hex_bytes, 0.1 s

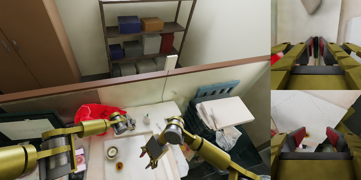R 67 809 221, -33 93 -17, 46 0 -89, 57. L 0 911 502, 30 89 34, 25 27 -93, 16. Base. Camera 979, 1 72 70, 100 -2 0

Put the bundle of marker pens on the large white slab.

8008008008008008004C18057F57FC800800800A93800800800
